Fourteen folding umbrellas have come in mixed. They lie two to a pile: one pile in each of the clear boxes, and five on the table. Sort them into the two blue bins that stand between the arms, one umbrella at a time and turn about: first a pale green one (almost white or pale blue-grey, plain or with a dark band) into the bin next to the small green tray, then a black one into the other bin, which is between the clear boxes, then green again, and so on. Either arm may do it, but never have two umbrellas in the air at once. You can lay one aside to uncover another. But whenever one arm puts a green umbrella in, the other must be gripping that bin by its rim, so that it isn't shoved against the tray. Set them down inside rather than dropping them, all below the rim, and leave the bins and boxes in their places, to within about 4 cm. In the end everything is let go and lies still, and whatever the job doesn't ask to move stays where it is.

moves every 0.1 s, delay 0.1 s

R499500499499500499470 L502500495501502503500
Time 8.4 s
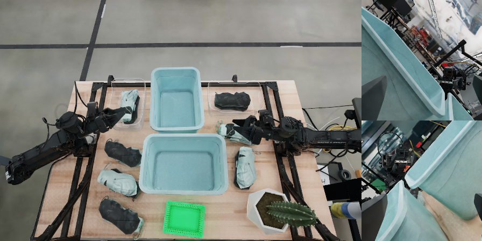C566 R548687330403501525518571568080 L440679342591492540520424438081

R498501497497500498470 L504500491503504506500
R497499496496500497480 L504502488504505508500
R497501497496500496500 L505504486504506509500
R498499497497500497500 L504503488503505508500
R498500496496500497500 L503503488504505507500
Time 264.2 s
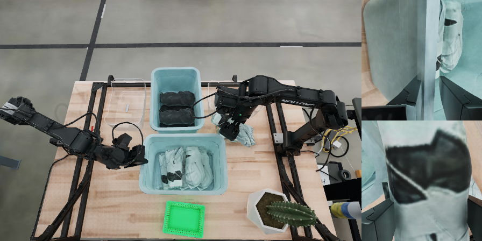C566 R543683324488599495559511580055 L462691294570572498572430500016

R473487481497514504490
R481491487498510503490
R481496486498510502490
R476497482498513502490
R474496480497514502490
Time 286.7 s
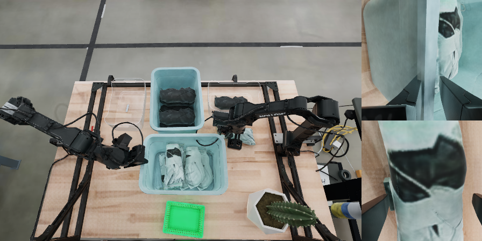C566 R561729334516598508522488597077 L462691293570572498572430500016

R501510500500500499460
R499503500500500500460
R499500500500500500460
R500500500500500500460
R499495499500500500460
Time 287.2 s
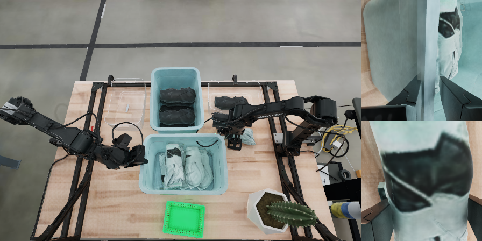C566 R561731334516598509522488597058 L462691293570572498572430500016

R499490499500500500460
R499478499500500500460
R498469499
R498460495499504502490
R500455491498508504490
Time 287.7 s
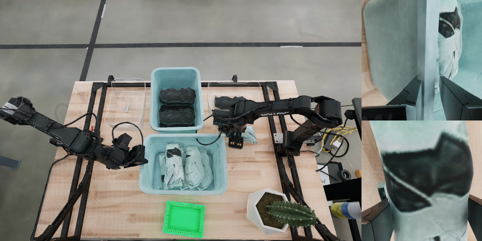C566 R560720333515598508523488597058 L462691293570572498572430500016

R499454488497513506490
R497457485496515507490
R494464486496515507490
R493470487496514506490
R492476490497512505490
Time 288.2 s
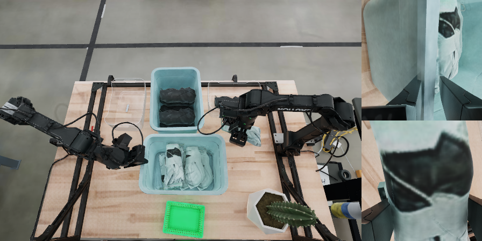C566 R558700327506600500546497589058 L462691293570572498572430500016

R493481492497510504490
R495490495498505503490
R498496498
hold
hold
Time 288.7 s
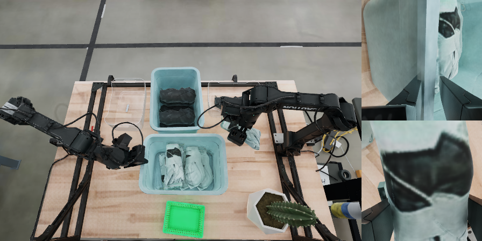C566 R556695325501600497554502584058 L462691293570572498572430500016

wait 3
R496494497500503502490
R493487494499507503490
R488481489497511505490
R486479486496513505490
R481478482495516505490
R477478479495517505490
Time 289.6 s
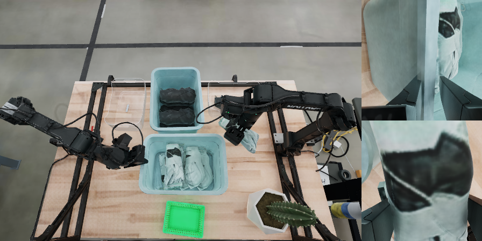C566 R550686320493600495568509573058 L462691293570572498572430500016

R474482477495517504490
R473486477495516503490
R480491483496512502490
R480493483496512501490
R475494480495513501490
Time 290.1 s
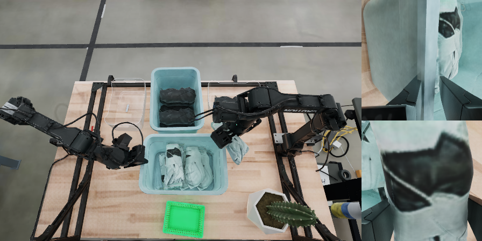C566 R538680311486599491583517553058 L462691293570572498572430500016

R478496482496512500490
R477500482496512499490
R473502481497513499490
R477503482497512498490
R478509485498512497490
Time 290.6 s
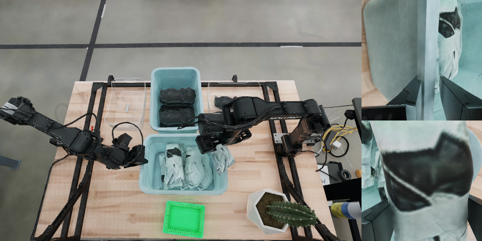C566 R525680302484598489593519531058 L462691293570572498572430500016

R476515485498513496490
R478516486499512496490
R480520490499510494490
R480526494499510493490
R482526495499510493490
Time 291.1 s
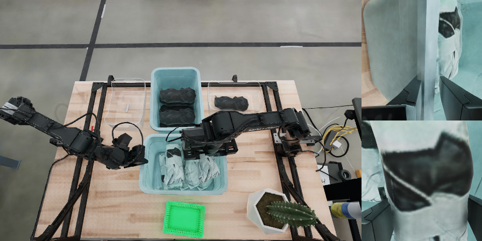C566 R515690297491599490599510513058 L462691293570572498572430500016

R486525497500508494490
R488522499500507495490
R490522499500506494490
R493514499499504496490
R496511500500502497490
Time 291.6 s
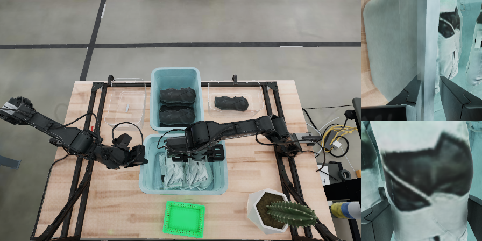C566 R510701296499600491600501501058 L462691293570572498572430500016

R497511500500502498490
R498512499
R498509500500501499490
R498508501
R499505499
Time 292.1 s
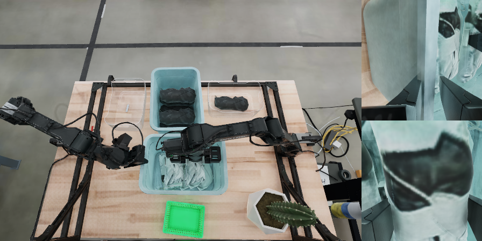C566 R509706297502600491600498499058 L462691293570572498572430500016

R500503499
R501505499
R501506500
R500505500
R500504499
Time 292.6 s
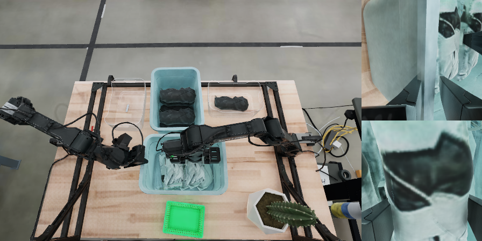C566 R509708297502600491600498499058 L462691293570572498572430500016

hold
hold
hold
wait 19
R500500500500501499515
R501501500500500499515
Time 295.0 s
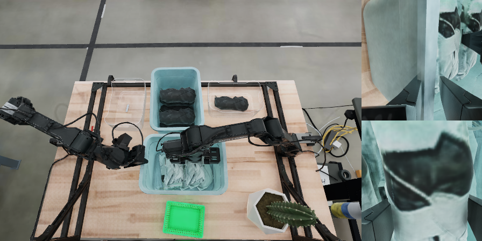C566 R508709296502600491600498499058 L462691293570572498572430500016

R500494501500500500513
R500487501
R500489502
R502490504500500501500
R502490506500498503500
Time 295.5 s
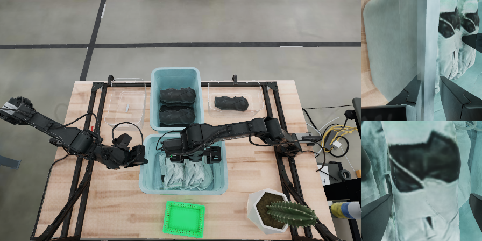C566 R509705297502600491600498498071 L462691293570572498572430500016

R504487507500496503500
R504488507500496503500
R504488507500496503500
R503490506501497503500
R504492506501496502500
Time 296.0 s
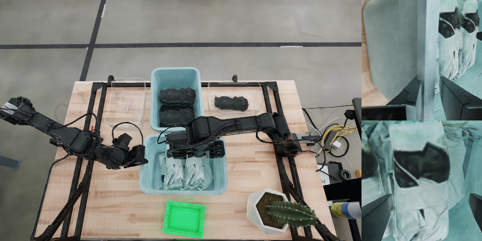C566 R511698300497599490600504505071 L462691293570572498572430500016

R505491508501495502500
R506490509501494502500
R506490509501494503500
R506490510502495503500
R506489509502495503500
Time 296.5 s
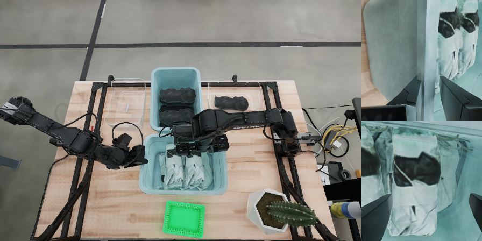C566 R513693303493599491599508514071 L462691293570572498572430500016

R503494506501497502500
R505494507501496502509 L500500501500499500536
R506494509501495502509 L500500500500500501536
R508492510501494502506 L501499500500500500529
R508492510501493502500 L503494499500500498509
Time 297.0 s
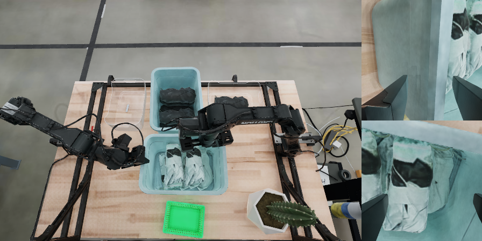C566 R516689307490599492597512522079 L461693294567574498574433500049

R507492510501494502500 L502496500
R507492509502494502500 L502495499
R507494510502494502500 L502496500
R508496513501494501500 L502496500
R508497514501494501500 L502495499
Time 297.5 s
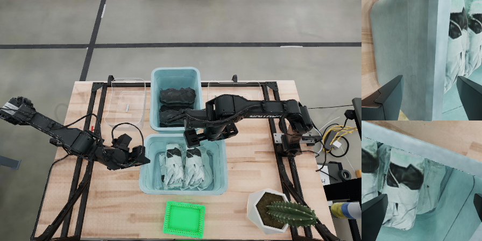C566 R519685312487599493593515533080 L461693294567574498574433500050

R508495513501493501500 L501497500
R508496511502493501500 L502496499
R507496510502493501500 L502496501
R506499512501494501500 L500494500
R507502514501494501500 L498492499
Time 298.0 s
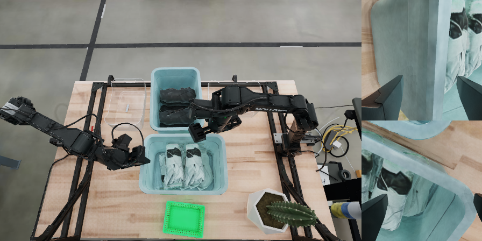C566 R523683317486599493589516543080 L461693294567574498574433500050

R507503515501494500500 L497491500
R507502514501494500500 L498491500
R507502513501493500500 L497491501
R507503514502494500500 L497489500
R505502508501496500500 L499493500
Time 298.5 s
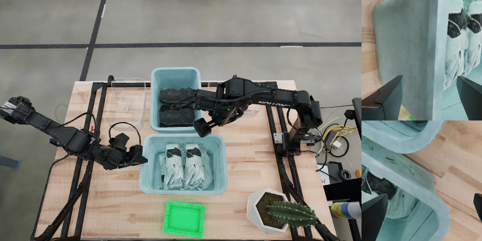C566 R527684324486599493583515553080 L459691294567574498574433500050

R504503508501496500500 L498492500
R505504511501495500500 L495489500
R507505514501494500500 L493487500
R507504514501494500500 L493487499
R507505513501494499500 L493487500
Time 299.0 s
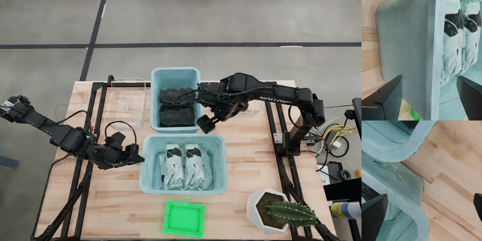C566 R529685329487599493578515560080 L456688294567574499574433500050

R507505513501494499500 L494487500
R505505510501495500500 L496489500
R505505510501495500500 L496489500
R506505511502495500500 L495490500
R507505513502494500500 L494489500
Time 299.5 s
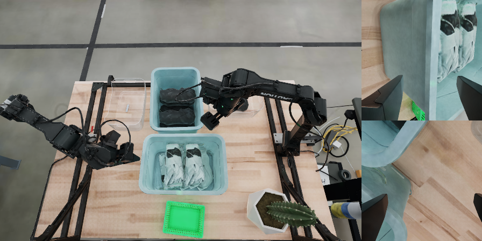C566 R532688334488599493572514568080 L452684294567574499574433499050

R507505513501494500500 L494488500
R507506513501494500500 L494488499
R507507513501494499500 L494489499
R506505510501495500500 L496490500
R506505511502495500500 L497492501499500498531
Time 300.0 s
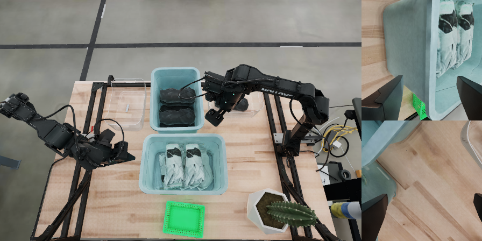C566 R536690340489599493565513575080 L449681294567574499574433499050

R507505512502495500500 L498491500499500498531
R507506512501494500500 L498491500499500499520
R507506512501494500500 L498493500
R507506512501494500500 L498493500
R507507512501494500500 L498492499
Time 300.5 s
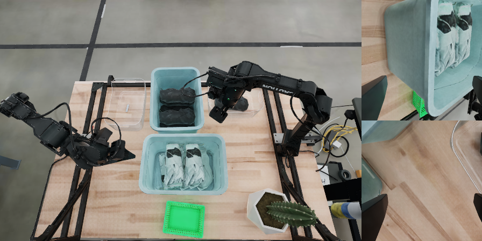C566 R539693345489599494557512581080 L448679294567574498574433500080

R506505511502495500500 L498493499
R507506511501495500500 L499495500
R507505511501495500500 L500496501
R508507512502494499500 L501495500
R508507511501494500500 L501496500
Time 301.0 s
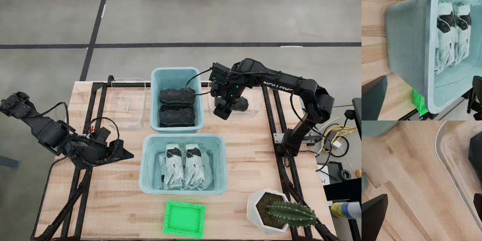C566 R543696351490599494549511586080 L447678294567574498574433500080

R508507511501494500500 L502495500
R508506513501494500500 L501496500
R507506510501495500500 L501495500
R507506510502495500500 L501497499
R508507511502495500500 L501496499
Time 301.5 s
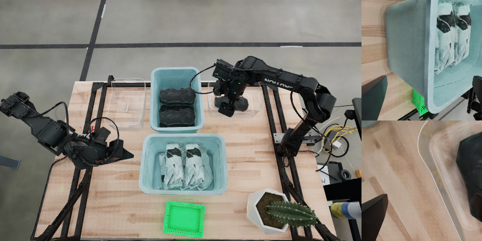C566 R546699356490599495541509591080 L447678294567574498574433500080

R508507512501494500500 L501496499
R508506512501494500500 L501495500
R507506511501494500500 L501496500
R508507511501494500500 L501497500
R507507510501495500500 L502497499
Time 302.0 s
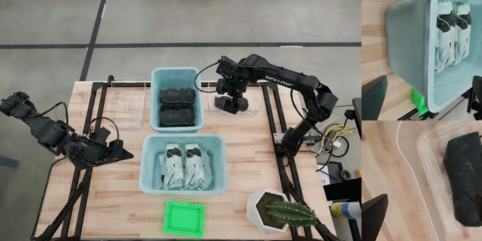C566 R550702361490599495531508595080 L447678294567574498574433500080

R508506510501495500500 L501496500
R507507510501494500500 L501495500
R508507512502494500500 L501496500
R508507511502494500500 L501496500
R509507510501495500500 L501496500
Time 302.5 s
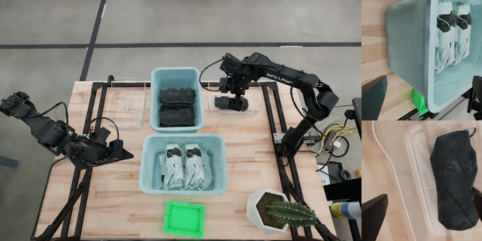C566 R554705366489599497521506597080 L447678294567574498574433500080

R507506509501495500500 L501496500
R506505509501496500500 L502496500
R504505507501496500500 L502497501
R505505506501497499500 L501497500
R505505506500497499500 L501497500
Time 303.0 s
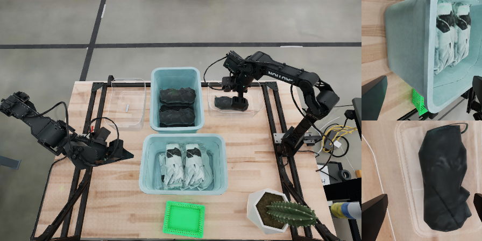C566 R557707370490599497514504599080 L447678294567574498574433500080

R505504506500497500500 L501496499
R505504505500497500500 L501496499
R504503504 L501496500
R503503504501498500500 L501498500
R503503503 L500498500
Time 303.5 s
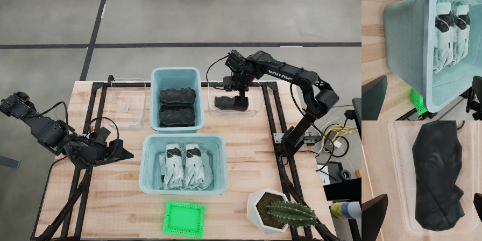C566 R559709372490599497510504599080 L447677294568574498574432500080

R502503504501498500500 L500498499
R503503504 L501497500
R503502504500498500500 L501498501
R504503503500498500500 L500498500
R503503503500498500500 L500498500
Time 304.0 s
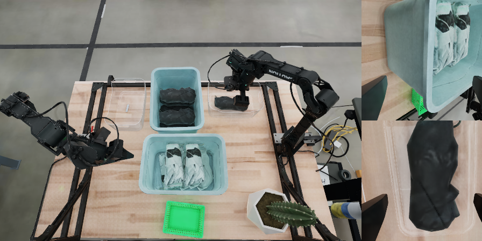C566 R560710374489599498507503600080 L447678294568574498574432500080

R503503503500497500500 L501498500
R503503504 L500498500
R504503504501498500500 L500498500
R502502502 L501498500
R502502501 L501497501
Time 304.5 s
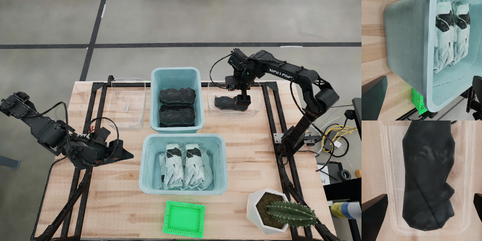C566 R562711375489599498504502600080 L447678294568574498574432500080

L501498500
L501498499
L500497500
L500497500
hold
L501498500
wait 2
L500498499
L501498500
L501498500
L501498500
hold
L500498500
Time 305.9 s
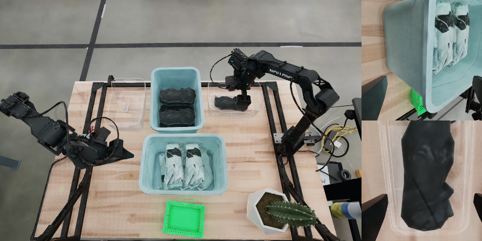C566 R562711375489599498504502600080 L447677294568573498573432500080

L500498499
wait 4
R497514501499502500500
R496529502499505500500
R496524502499504500500
R497523501
